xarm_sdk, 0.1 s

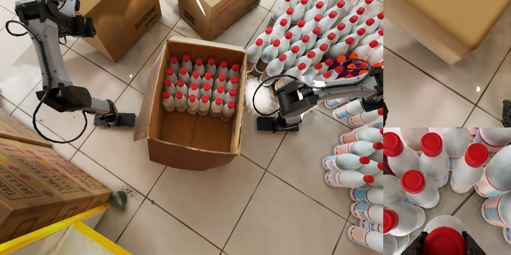R 45 -674 220, 9 -56 -83, -98 -20 3, 28. L 271 452 304, 45 2 -89, 2 -100 -1, 94. Camera -264 9 979, 24 1 -97, 3 -100 0
right.set_servo_cartesian([45.5, -673.8, 220.2, 178.1, -34.3, -77.6])
right.set_gripper_position(257)
left.set_servo_cartesian([270.6, 452.4, 303.7, -179.4, -26.6, 0.8])
left.set_gripper_position(850)

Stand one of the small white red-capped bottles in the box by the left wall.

right.set_servo_cartesian([69.1, -582.9, 287.8, 178.5, -26.7, -66.1])
right.set_gripper_position(125)
